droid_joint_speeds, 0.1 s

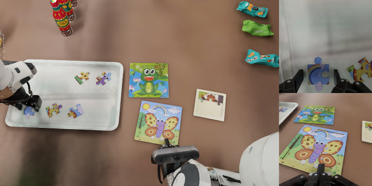R joints 72 24 9 -140 -94 129 157, 216 -86 20, 76 11 -64, 14 -99 -1, 0. L joints -9 5 -9 -165 7 170 -21, 329 414 16, 0 0 -100, -6 -100 0, 61. Camera 8 -14 861, 42 3 -91, 4 -100 -1

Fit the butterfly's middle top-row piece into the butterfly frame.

[0.00, 0.00, 0.00, 0.00, 0.00, 0.00, 0.00, 1.00, 0.00, 0.00, 0.00, 0.00, 0.00, 0.00, 0.00, 0.30]
